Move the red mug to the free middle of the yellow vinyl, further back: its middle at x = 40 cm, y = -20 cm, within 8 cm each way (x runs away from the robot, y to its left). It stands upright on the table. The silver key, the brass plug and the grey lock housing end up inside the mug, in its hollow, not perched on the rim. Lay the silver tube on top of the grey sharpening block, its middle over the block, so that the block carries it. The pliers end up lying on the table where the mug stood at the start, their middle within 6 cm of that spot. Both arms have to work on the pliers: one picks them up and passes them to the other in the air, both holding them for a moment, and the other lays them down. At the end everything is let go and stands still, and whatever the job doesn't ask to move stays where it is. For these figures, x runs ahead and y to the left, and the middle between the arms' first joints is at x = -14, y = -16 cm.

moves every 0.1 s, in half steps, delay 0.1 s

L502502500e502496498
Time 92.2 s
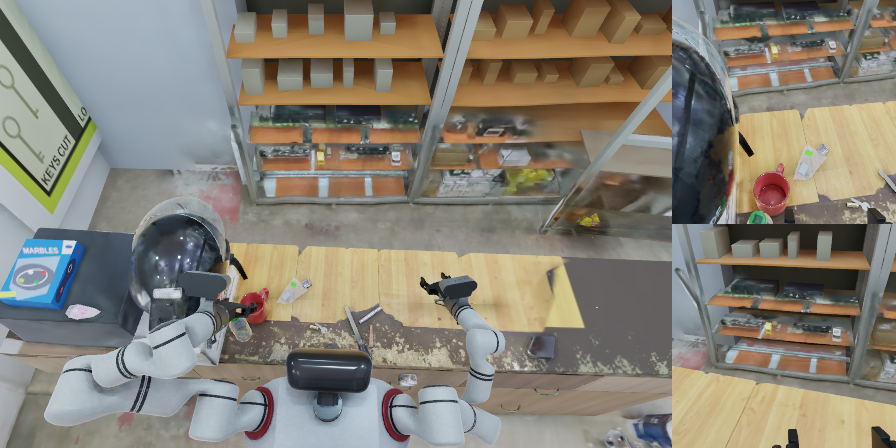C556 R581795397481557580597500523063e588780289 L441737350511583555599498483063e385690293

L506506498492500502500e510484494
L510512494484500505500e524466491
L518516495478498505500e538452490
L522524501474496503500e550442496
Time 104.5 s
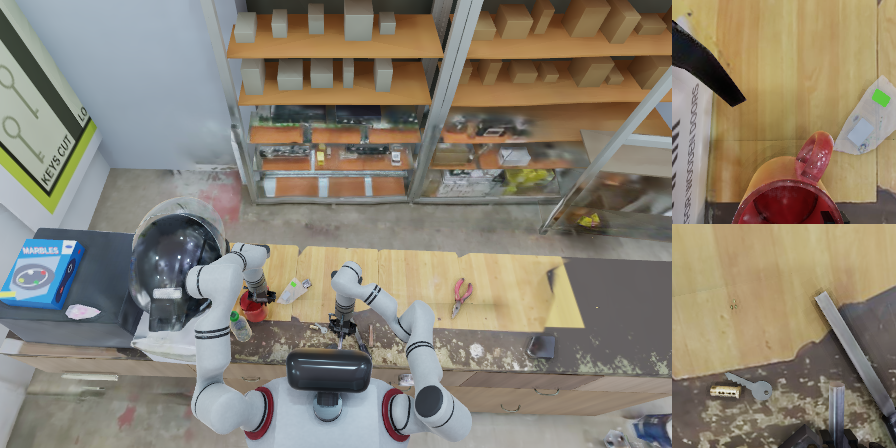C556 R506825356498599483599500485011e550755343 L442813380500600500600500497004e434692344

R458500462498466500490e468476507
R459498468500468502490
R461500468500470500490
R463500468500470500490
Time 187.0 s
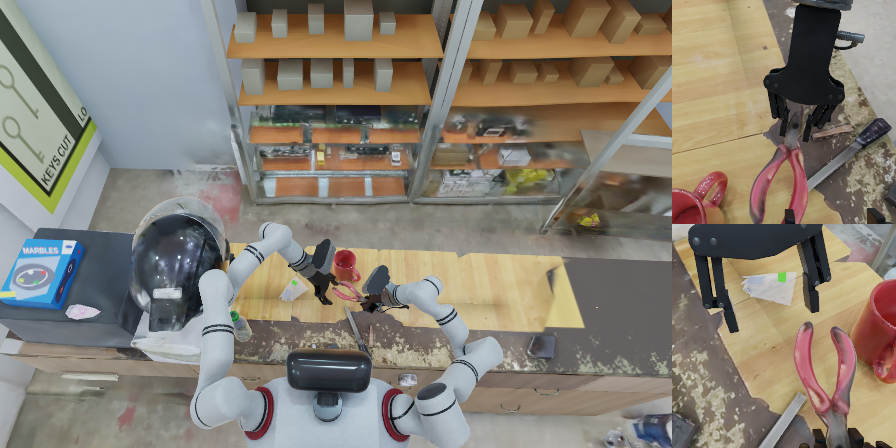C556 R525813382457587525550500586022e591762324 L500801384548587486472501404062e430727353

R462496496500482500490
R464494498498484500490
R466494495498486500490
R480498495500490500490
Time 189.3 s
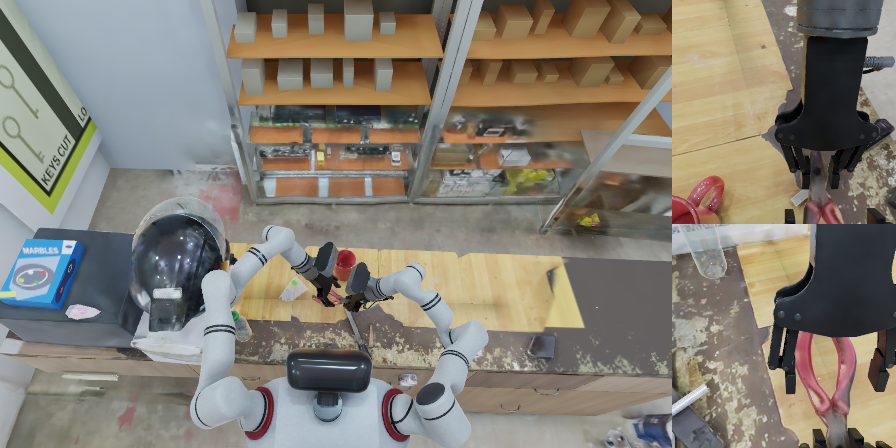C556 R511811381452587514529500596022e583759333 L501804383548587486471501404062e431728353

L504512500
L504514500
L502508502
L502508502
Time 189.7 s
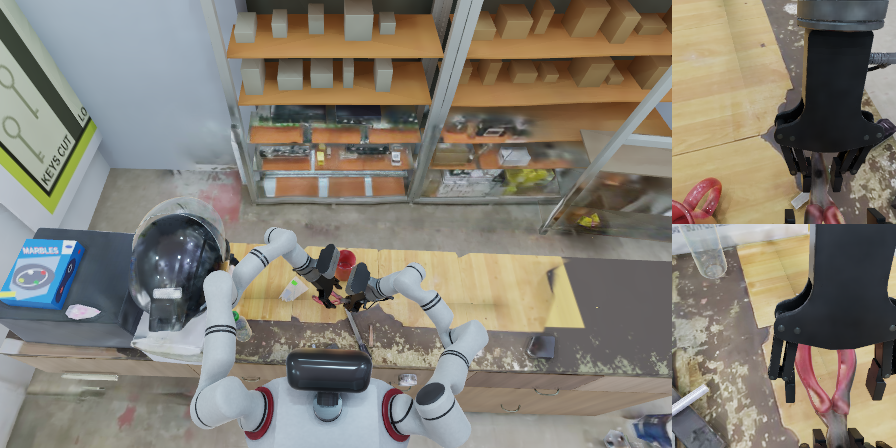C556 R511812381452587514529500596022e583759333 L503806383548587486471500404062e431730353

L502508502
L504510500
L502510502
L502508502
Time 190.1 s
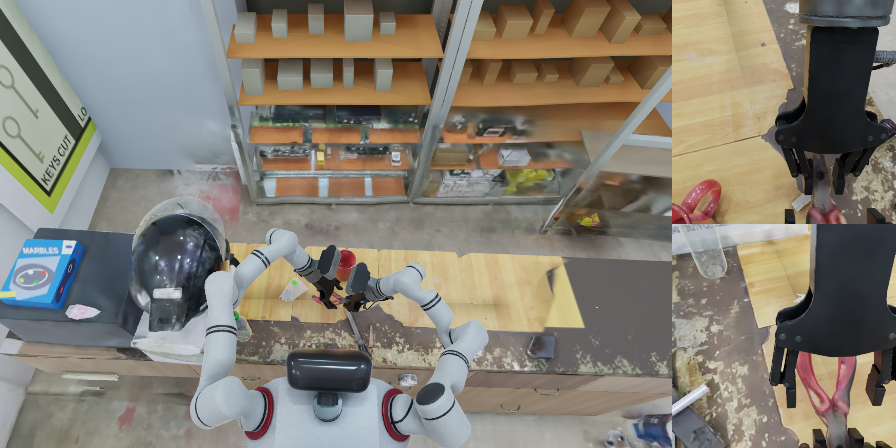C556 R511812381452587514529500596022e583759333 L503807383548587486471501404062e432730353

L500508502
L502508502
L502510500
L502510500
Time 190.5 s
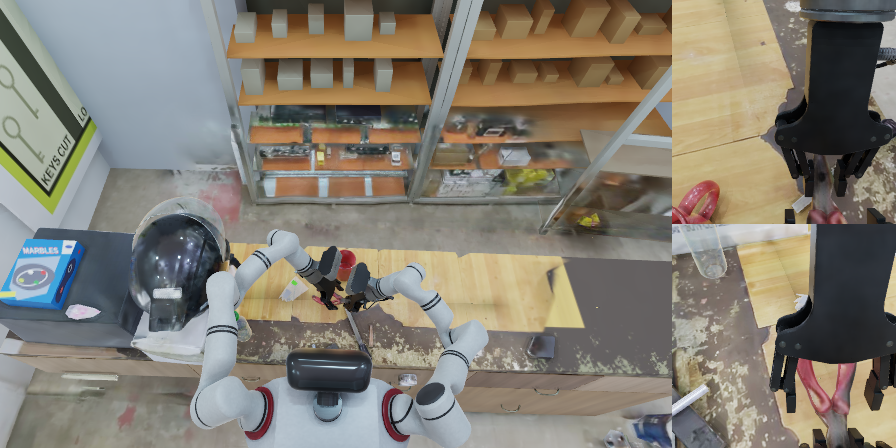C556 R511812381452587514529500596022e583759333 L504808383548587486471501404062e432731353

L502508502
L502508502
L502508502
L502508502
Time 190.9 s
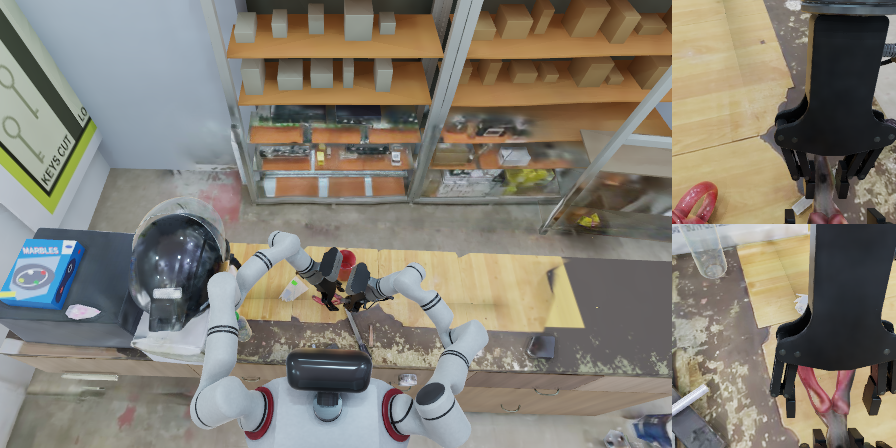C556 R511812381452587514529500596022e583759333 L505810382548587486471500404062e433732353

L502506502
L500504502500498500460
L498504502500498500460
L498504502500500500460
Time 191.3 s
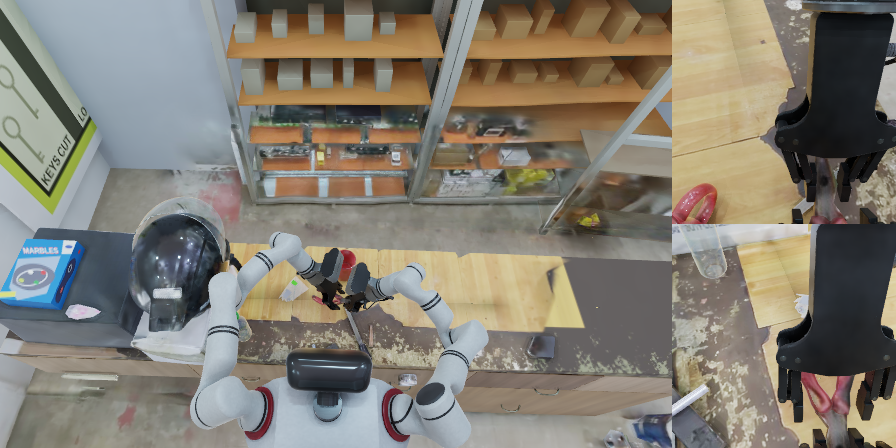C556 R511812381452587514529500596022e583759333 L505811382548587486471500404050e433732353

L496502502500500500465
L496502502500500500466
L496502502500500500466
hold
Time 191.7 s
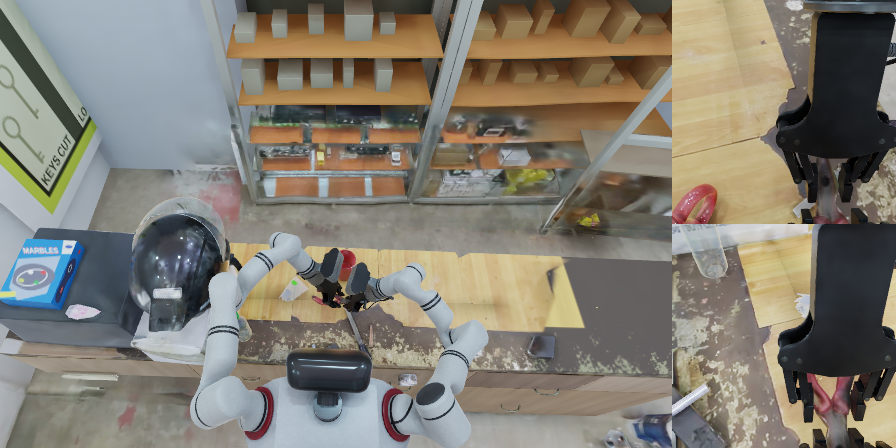C556 R511812381452587514529501596022e583759333 L506811382548586486471501404035e433733353

hold
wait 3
R502498500500500500523
R500498500500500500523
R500500500500500500519
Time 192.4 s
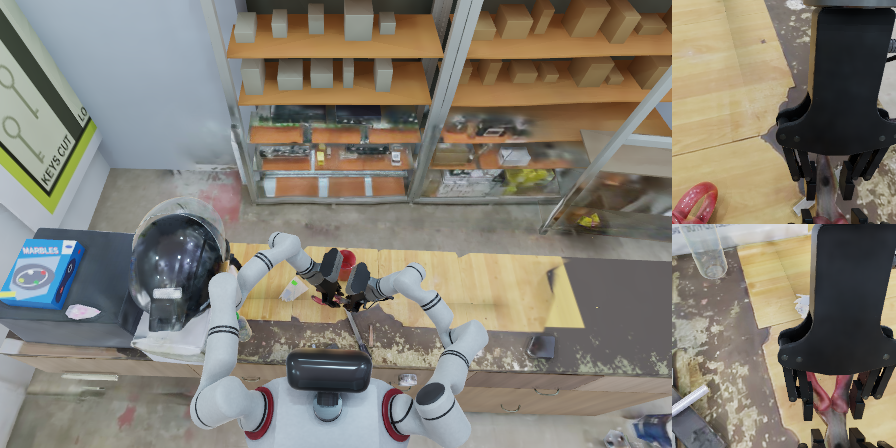C556 R511811381452587514529500596032e583759333 L505811383548587486472500404035e433733353

R500502500500500500505 L510492496
L510494498
L506496500
L504498500
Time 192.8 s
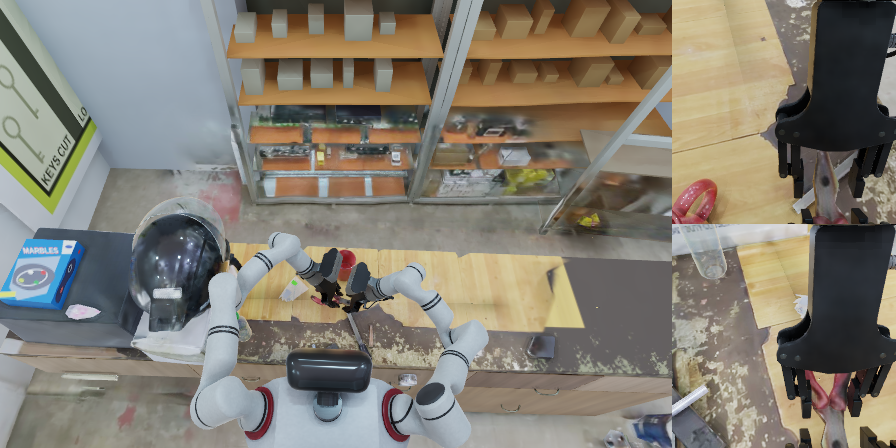C556 R511811381452587514529500596044e584758333 L505811383548587486472500404035e433733353

R514476495 L504498498
R528452491
R542428490
R550414488
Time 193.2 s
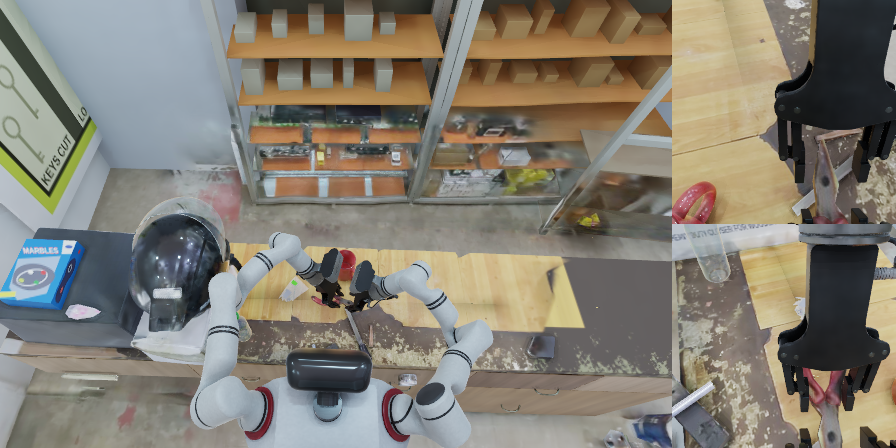C556 R515805380452586514529501596044e586755333 L505811382548586486471500404035e433733353

R546420490
R538434490
R520466493
R508490498
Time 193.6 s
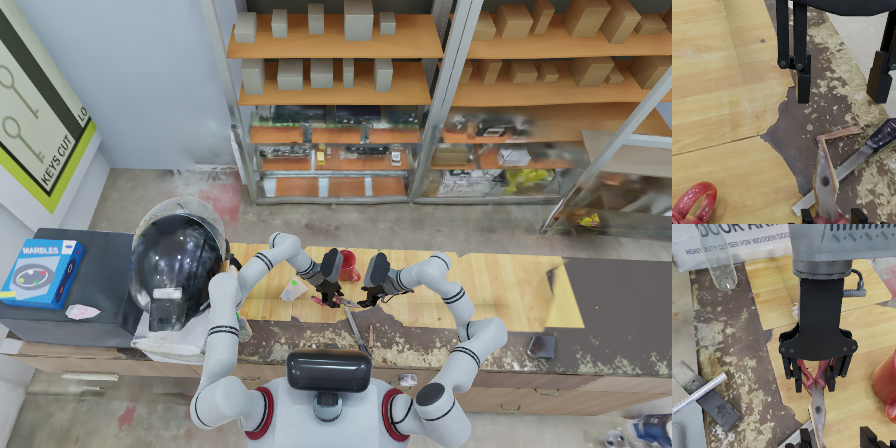C556 R522791378452586514529500596044e591748334 L505811382548586486471500404035e433733353

R502500498
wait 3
L498492502
L500484502
L500480498
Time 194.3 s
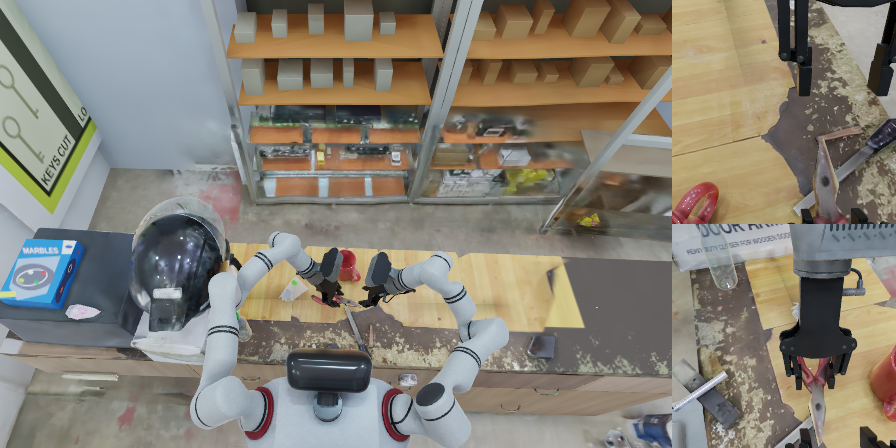C556 R523790377452587514529500596044e592747334 L505810383548586486472501404035e433732353

L500480496
L498480498
L498480500
L498482498
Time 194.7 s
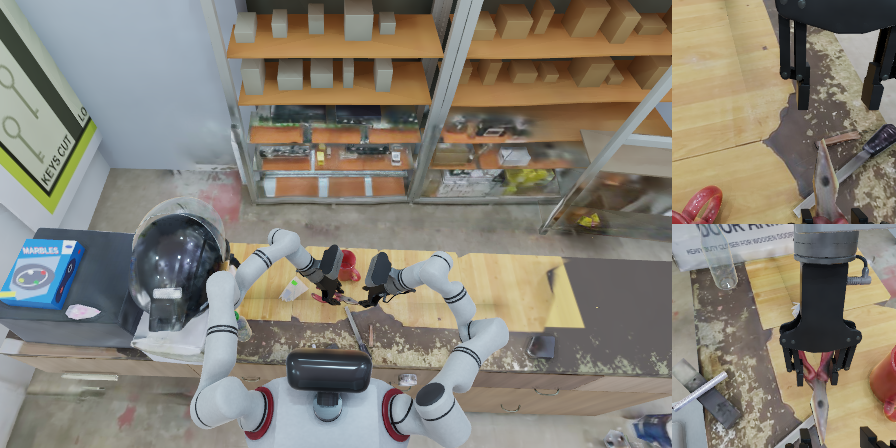C556 R523790377452587514529500596044e592747334 L505806383548586486472501404035e433730353

L500482498
L500480498
L500480498
L498488498
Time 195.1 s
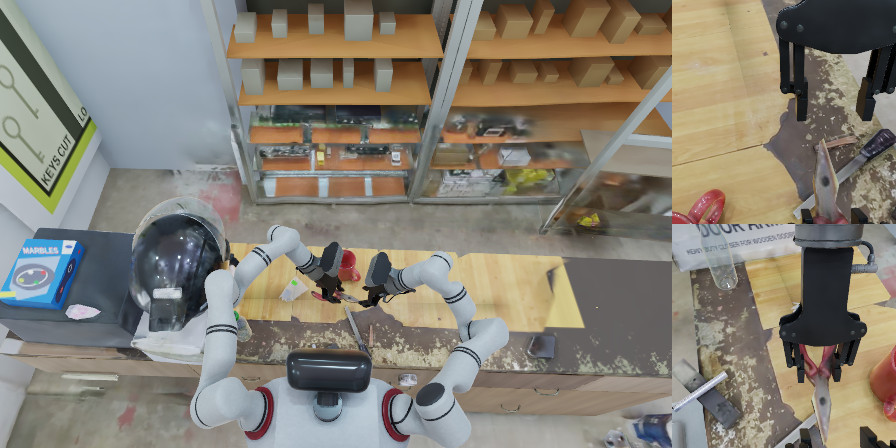C556 R523790377452587514529500596044e592747334 L505802383548586486472501404035e433728353

L498498498
hold
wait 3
Le500498500
L496504498502506502490e500498500
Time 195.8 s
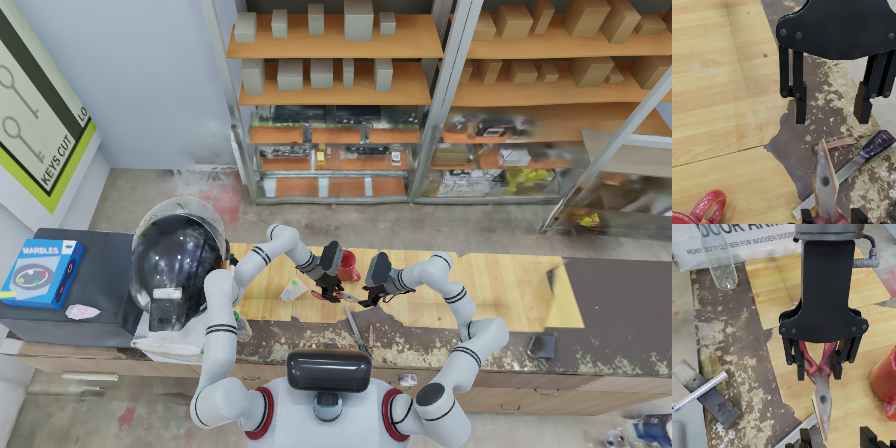C556 R523790377452587514529500596044e592747334 L505801383548586486471500404035e433727353

L492508500508512504490e500496500
L488512497512518507490e500496500
L484516497514524507490e500494500
L480518499518530507490e500492500
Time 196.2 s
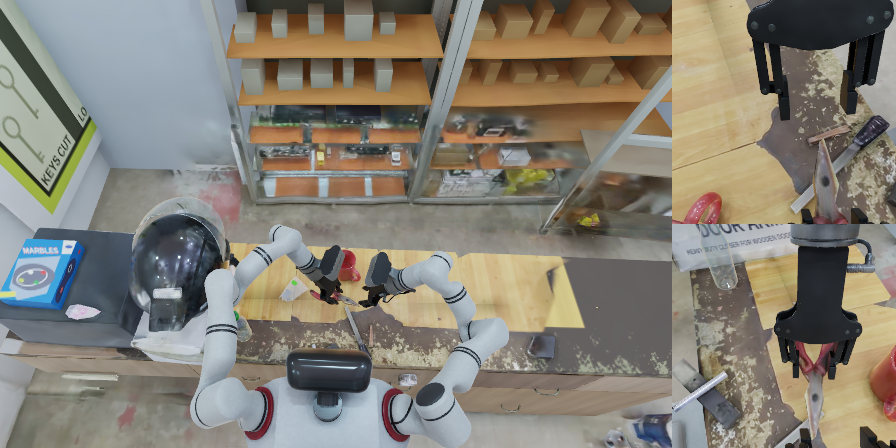C556 R523790377452587514529500596044e592747334 L503803382544589486461505408035e433727353

L476520499520534509490e500492500
L472522501523540511490e502490500
L466524501523544513490e504488500
L464524502523548515490e504488500
